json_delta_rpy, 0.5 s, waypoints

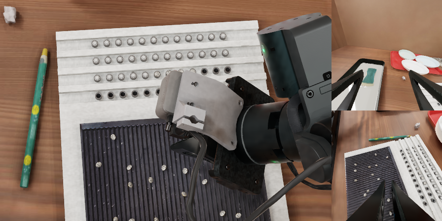R 202 -59 60, 13 65 -75, 98 -19 0, 14. L 243 265 178, 100 5 -9, 6 -99 11, 95. Camera 4 8 730, 33 -7 -94, 1 -100 7

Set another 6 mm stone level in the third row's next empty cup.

{"right": {"position": {"x": -37.1, "y": 17.7, "z": -7.3}, "rotation": {"roll": 2.4, "pitch": -0.1, "yaw": 8.8}, "grip": 0.16}, "left": {"position": {"x": 0.0, "y": 0.0, "z": 0.1}, "rotation": {"roll": 0.0, "pitch": -0.1, "yaw": 0.0}}}
